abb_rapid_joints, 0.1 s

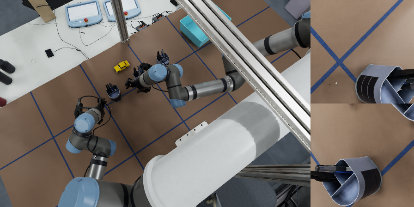R joints 28 -24 79 -75 96 120, 502 191 252, 32 38 -86, -62 -60 -50, 70. L joints -55 -90 -117 -127 -116 -110, 499 389 252, 39 -31 -87, 61 -62 50, 70. Camera 61 329 1361, 25 -17 -95, -56 -83 0
T_ROB_R: MoveAbsJ [28.1,-24.2,78.6,-74.7,95.7,120.2], vmax, fine, tool0;
T_ROB_R: g_MoveTo 69.9;
T_ROB_L: MoveAbsJ [-54.8,-89.9,-117.1,-127.4,-116.0,-110.3], vmax, fine, tool0;
T_ROB_L: g_MoveTo 70.2;

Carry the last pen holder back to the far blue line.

Stop;
